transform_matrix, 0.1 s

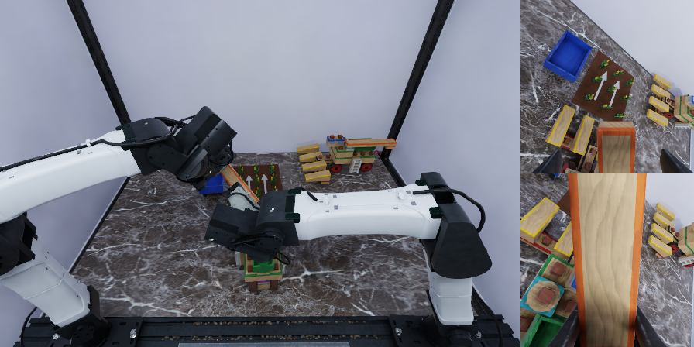R 213 9 204, 86 2 -51, 35 -75 56, 31. L 294 121 294, 79 -7 -61, 37 -74 56, 75. Camera -179 3 660, 76 1 -65, 0 -100 -1
right matrix: 0.372 0.354 0.858 0.213 0.663 -0.748 0.021 0.009 0.650 0.561 -0.513 0.204; gripper: 0.031
left matrix: 0.492 0.369 0.788 0.294 0.667 -0.741 -0.069 0.121 0.559 0.560 -0.611 0.294; gripper: 0.075

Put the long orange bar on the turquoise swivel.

right matrix: 0.372 0.353 0.858 0.213 0.661 -0.750 0.022 0.009 0.651 0.559 -0.513 0.204; gripper: 0.000
left matrix: 0.512 0.347 0.786 0.309 0.653 -0.752 -0.093 0.114 0.559 0.561 -0.611 0.282
